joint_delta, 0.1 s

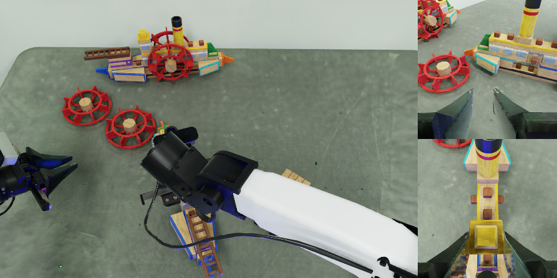R joints 57 103 89 -46 20 32, 303 37 157, 52 19 -83, 34 -94 -1, 31. L joints 21 81 44 -15 61 49, 345 272 148, 59 -70 -40, -76 -65 0, 19. Camera 5 -8 708, 58 0 -81, 1 -100 0

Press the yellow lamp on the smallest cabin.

R499499500498503498469 L500500500500500500499
